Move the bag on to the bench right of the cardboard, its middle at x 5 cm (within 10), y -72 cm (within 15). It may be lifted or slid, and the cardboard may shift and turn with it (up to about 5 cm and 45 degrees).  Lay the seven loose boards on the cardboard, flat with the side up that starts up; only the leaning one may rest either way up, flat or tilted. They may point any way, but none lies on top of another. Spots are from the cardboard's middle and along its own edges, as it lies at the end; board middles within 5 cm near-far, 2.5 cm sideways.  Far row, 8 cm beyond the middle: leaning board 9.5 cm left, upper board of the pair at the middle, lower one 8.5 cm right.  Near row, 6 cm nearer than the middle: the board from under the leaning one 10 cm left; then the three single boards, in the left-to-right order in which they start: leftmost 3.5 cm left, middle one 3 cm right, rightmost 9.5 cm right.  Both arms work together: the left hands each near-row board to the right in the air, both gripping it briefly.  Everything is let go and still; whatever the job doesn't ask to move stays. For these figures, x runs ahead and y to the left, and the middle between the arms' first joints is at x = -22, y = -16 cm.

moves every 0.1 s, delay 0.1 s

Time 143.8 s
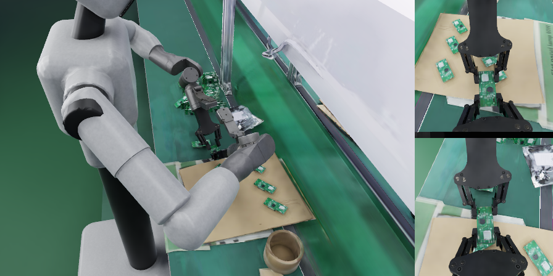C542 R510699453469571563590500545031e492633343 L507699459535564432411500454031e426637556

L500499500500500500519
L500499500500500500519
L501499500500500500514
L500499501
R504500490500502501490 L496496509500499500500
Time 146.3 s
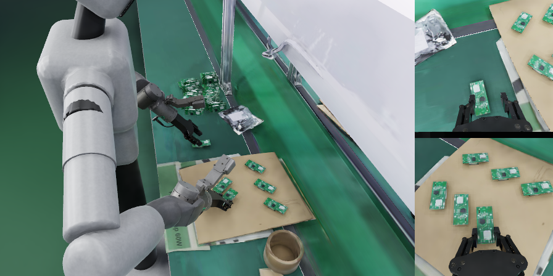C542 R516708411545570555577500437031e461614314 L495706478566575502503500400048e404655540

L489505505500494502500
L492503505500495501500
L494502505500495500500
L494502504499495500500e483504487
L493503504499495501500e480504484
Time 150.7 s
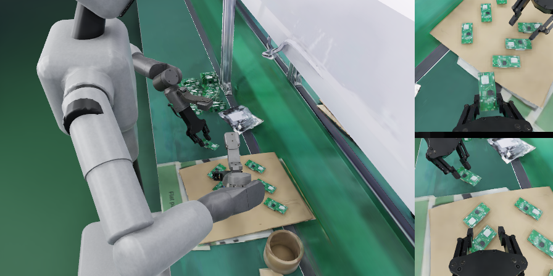C542 R515700433491562578599500511047e474627324 L500701468553576463444499417031e409649548

R502499516502487500500e516518521 L512497488501519499490
R500500515502488500500e515516520 L512497489501517500490e533487509
R502499514502490500500 L512497492501514499490
R501500510501492500500 L510498494501511499490
R500501506500495500500 L506499498501506499490
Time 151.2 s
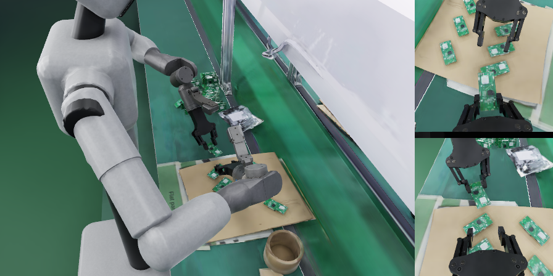C542 R515699440473559576594500533047e482634333 L505700461539576449421499439031e424644552

R499502504500496500500 L505498496500505499490
R498501505500495500500 L504499494499507500490
R497501506501495500500 L506498494500508500490
R497501507501495500500 L506498495500508499490
R497502506500495501500 L506498494500508499490
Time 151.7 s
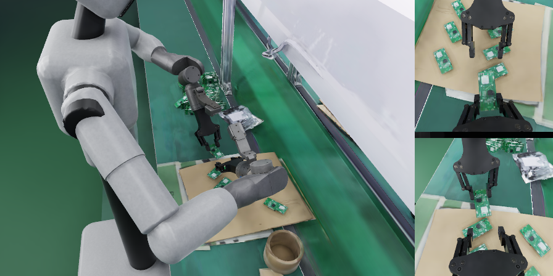C542 R515698443466557574591500542047e485635338 L507700459532577444413500450031e431642552

R498501504500497500500 L504499497500504500490
R499502501 L503499499
R498502500
R498502500
R498502500
R498502500
R498502500
R498502500
R499502500
hold
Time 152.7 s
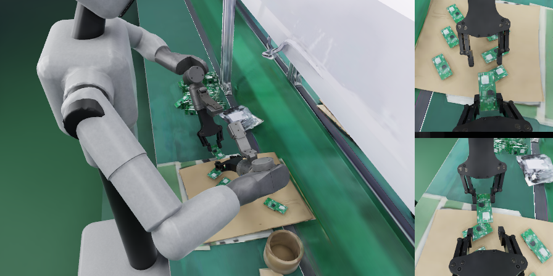C542 R515698444463557573589500545047e487636340 L508699458529576443411500455031e434641552

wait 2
R497501506
R494501512
R490500517
R489501519
R490501515
R492500511
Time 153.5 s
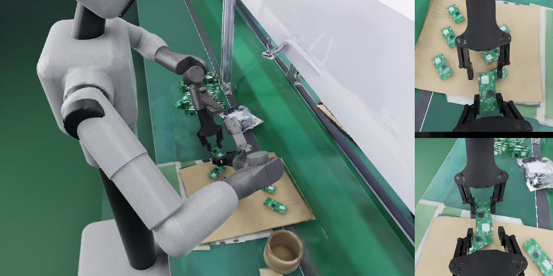C542 R512699451464558573590500545047e488638342 L508699458529576442411500455031e434641552

R495500507
R496500504
R498501502
R498501501e504496501
R498501501500500501474e504496500
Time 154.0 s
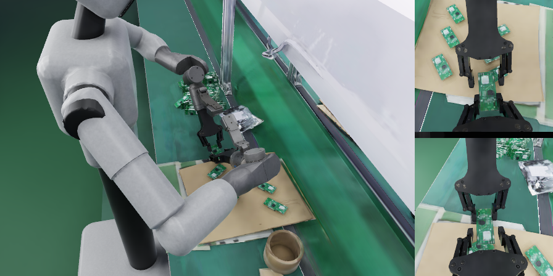C542 R510699453463557573589500545047e488638343 L508699458529576442411500455031e434641552

R500499500500500500474
R501498500500500500483
R501499500500500500491
R501499500500500500491
R500499500500500500492
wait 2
L500500500500500500519
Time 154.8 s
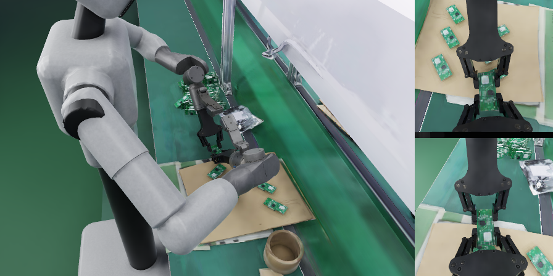C542 R510699453463557573589500545031e489638343 L508699457529576442411500455031e434641552

L500500501500500500519
L499500501500500500514
hold
R504500489500502500490 L496496507
R509500478500503500490 L493492513
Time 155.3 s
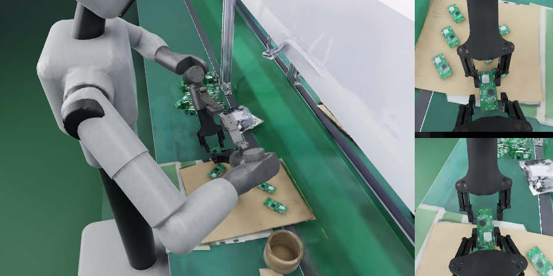C542 R510699453463558573589500545031e489637343 L508699458529576443411500455048e434641552

R510502469500511500490 L489489522
R508503467500518500490 L485488527
R502505464499520501490 L484489531
R501504465500519501490 L483491531
R500505464500519501490 L485493527
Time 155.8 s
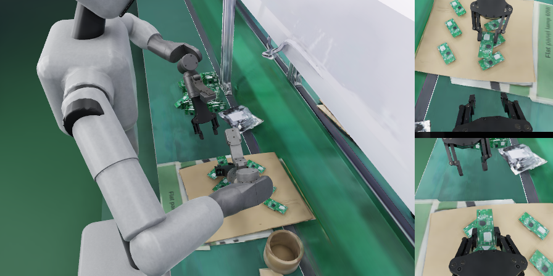C542 R515700438484558580598500520031e478630329 L502694470529576442411500455048e424630559

R500505464500519501490 L487494523
R500505464500519501490 L492496512
R501505465500520500490 L497499504
R500505464499519500490 L498499498
R498505465499519501490 L499499498
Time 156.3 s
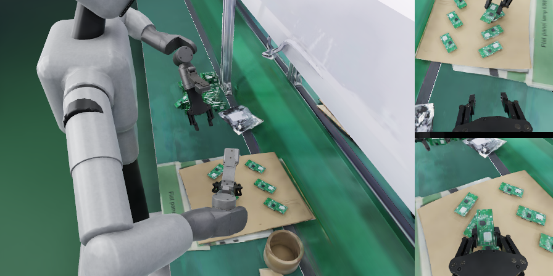C542 R518701420514557581599499484031e465618317 L498692478529577443411500455048e417622563

R498506465500519502490 L499500499
R497506467500518502490 L499500499
R497505478499511501490
R497505483500508501490
R500504483501510500490
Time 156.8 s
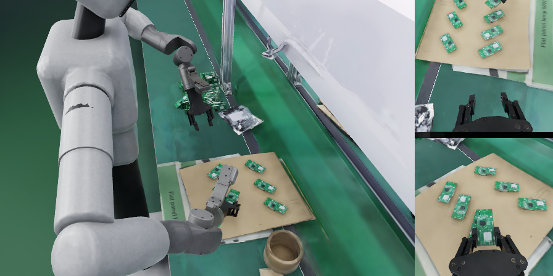C542 R519703405536557574590500456031e459607313 L498692478529577443411500455048e417622563

R499506482500510501490
R498505486500508501490
R498503492500504500490
R497505495500504500490
R499506496500505500490
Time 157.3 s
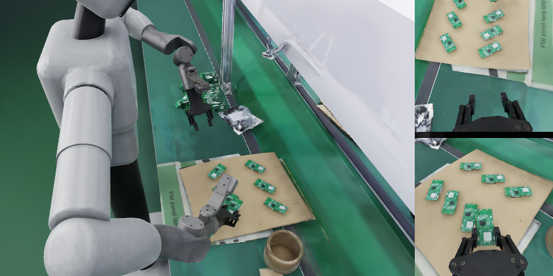C542 R520704398546557568583500444031e458604313 L498692478529576443411500455048e417622563

R498508497500505501490
R498507497500504501490
R498507497500504501490
R499507496501505500490
R499505498501503500490
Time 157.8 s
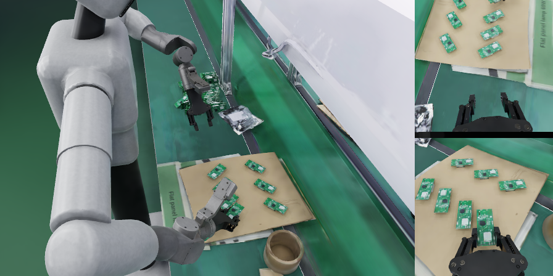C542 R520707396551557564578500438031e458606313 L498692478529576443411500455048e417622563

R498504498
hold
hold
hold
hold
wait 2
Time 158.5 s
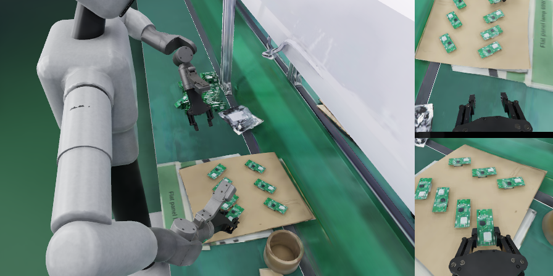C542 R520708396552557563577500436031e458607313 L498692478529576442411500455048e417622563

hold
R500503501
R500505501
R500507500
R500508499
R500506500
R499504500
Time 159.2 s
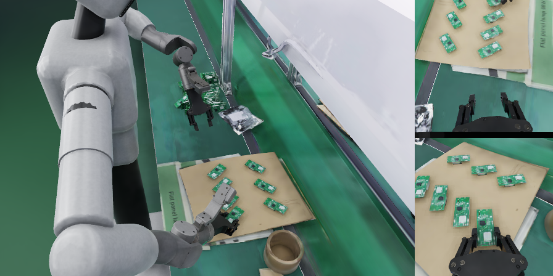C542 R520711396552557563577500436031e459609313 L498692478529576442411500455048e417622563

R499502500500500500518
R499501500500500500518
R500501500500500500513
hold
R499490500
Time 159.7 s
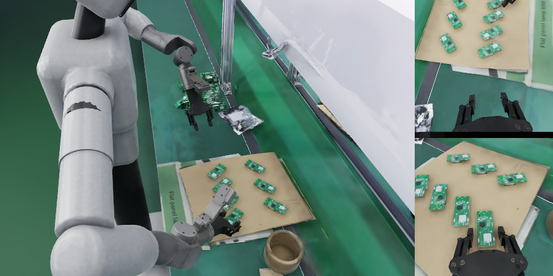C542 R520712396552557563577500436047e459610313 L498692478529576442411500455048e417622563

R498479499
R493468491
R489462484
R484467480
R481476479
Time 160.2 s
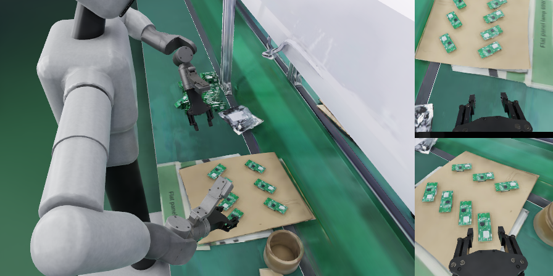C542 R517699392553557563577500436047e457596312 L498692478529576442411500455048e417622563

R488488486
R495497495
hold
hold
hold
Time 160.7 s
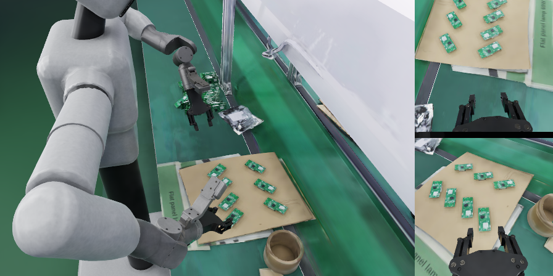C542 R513694387552557563577500436047e455587313 L498692478529576442411500455048e417622563

hold
hold
hold
hold
hold
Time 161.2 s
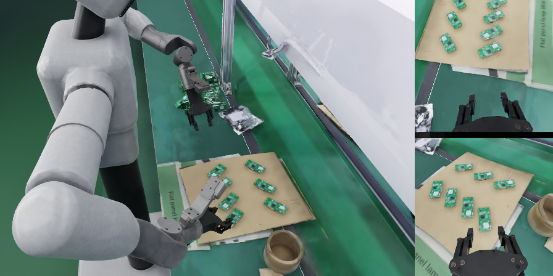C542 R513694387552557563577500436047e455587313 L498692478529576442411500455048e417622563

hold
hold
hold
hold
hold
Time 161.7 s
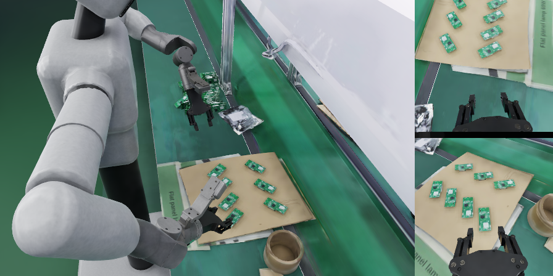C542 R513694387552557563577500436047e455587313 L498692478529576442411500455048e417622563

done
